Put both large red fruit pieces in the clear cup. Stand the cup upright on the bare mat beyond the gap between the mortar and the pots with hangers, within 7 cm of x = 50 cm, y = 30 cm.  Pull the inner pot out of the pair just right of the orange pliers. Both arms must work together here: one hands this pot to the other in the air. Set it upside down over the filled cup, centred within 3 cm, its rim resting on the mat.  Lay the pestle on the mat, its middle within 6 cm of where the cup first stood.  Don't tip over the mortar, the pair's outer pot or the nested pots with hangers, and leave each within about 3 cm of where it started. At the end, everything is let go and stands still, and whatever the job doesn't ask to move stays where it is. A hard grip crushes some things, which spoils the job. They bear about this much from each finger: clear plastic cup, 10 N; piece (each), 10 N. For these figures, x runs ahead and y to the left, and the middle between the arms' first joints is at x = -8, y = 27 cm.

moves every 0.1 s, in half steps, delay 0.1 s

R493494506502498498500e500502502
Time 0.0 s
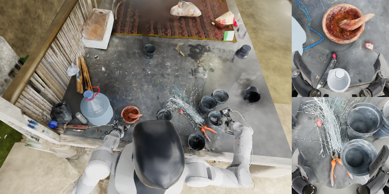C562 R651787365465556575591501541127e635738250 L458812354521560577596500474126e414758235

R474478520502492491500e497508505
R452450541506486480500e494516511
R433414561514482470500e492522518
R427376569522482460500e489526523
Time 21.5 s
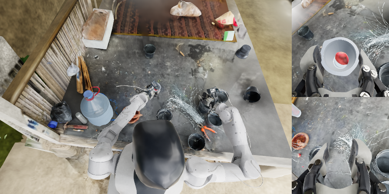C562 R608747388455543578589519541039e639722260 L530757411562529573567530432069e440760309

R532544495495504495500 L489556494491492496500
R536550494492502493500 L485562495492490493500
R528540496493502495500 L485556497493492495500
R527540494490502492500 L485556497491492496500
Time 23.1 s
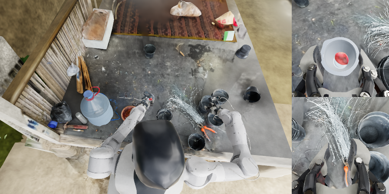C562 R632781380472570566594507532035e638724261 L519799409546536581585508448069e444769294

R526550480487502488500 L483560497492488493500
R521540483490502492500 L487556495491492498500
R521540485491502494500 L487554497493492497500
R529550482488502490500e495520507 L489560498495490495500
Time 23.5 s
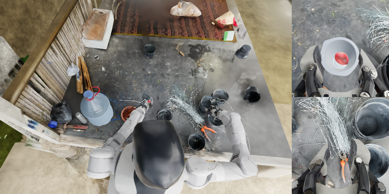C562 R636788377477575562595504531035e638725262 L516809409543538582588503453069e447770292

R533564474483502487500e494524509 L489580496493494497500
R531562475483502489500 L491584496
R533562474485502489500 L492580500
R535562474485502489500 L496578499
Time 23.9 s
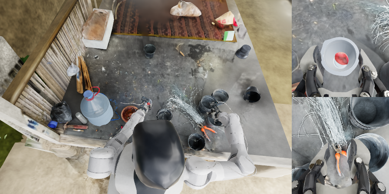C562 R643800373484583554595499530035e637729263 L515822408541538583590500456069e451769294

R529558475483500487500 L498572498
R526550480483502487500 L498566498
R518532488491502494500 L498546500
R513520493 L498530500
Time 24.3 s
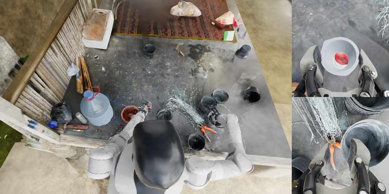C562 R648810368491589545595494530035e636731266 L515834408541538583590500455069e456766299

R507510496 L498512500498500500522
R502508498 L500508498498500500522
R498504500 L498506498498498500515
L498504498
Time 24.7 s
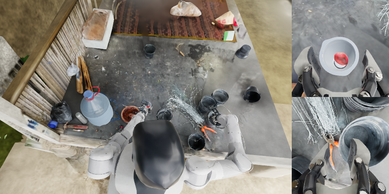C562 R650812368492589544596494529035e636732266 L515837408541539583590500456088e459764301

hold
hold
L498506498
L494488489
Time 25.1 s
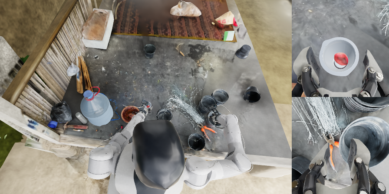C562 R650812368492589544596494529035e636732266 L515837408540539583590500456090e459765300

L492472483
L492464483
L497474484
L497478488
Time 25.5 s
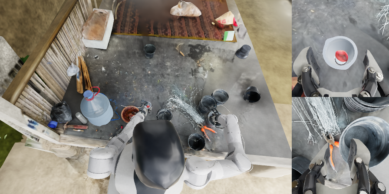C562 R650812368492589544596494529035e636732267 L513833406540540583590500457090e454768295

L497484488
L496486491
L496488493
L496488493
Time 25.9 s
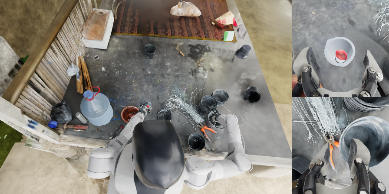C562 R650812368492589544596494529035e636732267 L513830404540539583590499457090e451770291

L498488492
L498492492
L499496496
hold
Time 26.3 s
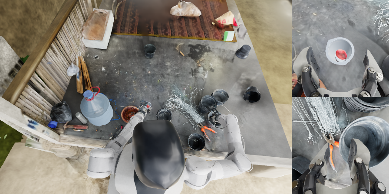C562 R650812368492589544596494529035e636732267 L512827403540539583590499457090e449771289

hold
hold
L484502473491502506493
L468502447480502512493
L466498444480500512495
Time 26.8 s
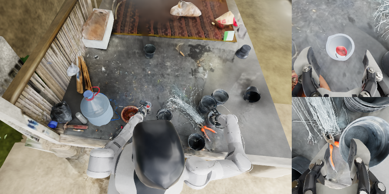C562 R650812368492589544596494529035e636732267 L510828400539545580590500456086e446772287

L471494443480500510490
L469496439478502511491
L470496445480502510494
L470500445480500510491
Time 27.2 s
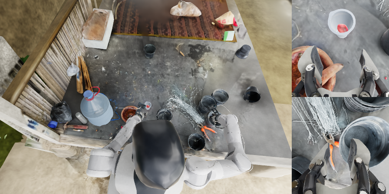C562 R650812368492589544596494529035e636732267 L503828388535561571590501456076e438773279

L469506439476500511492
L472508447480500510494
L475512450480500510490
L475520442476500513491
